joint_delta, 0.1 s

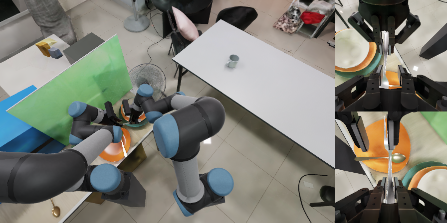R joints -152 -67 116 -142 -66 -81, 360 209 194, -15 38 -91, 94 34 -2, 13. L joints -181 -100 151 -155 -117 62, 322 266 243, 20 -46 -87, -92 -40 0, 28. Camera -143 -17 1229, 49 1 -87, 3 -100 1

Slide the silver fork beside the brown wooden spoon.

R509489515498508477487 L500500500500500500501
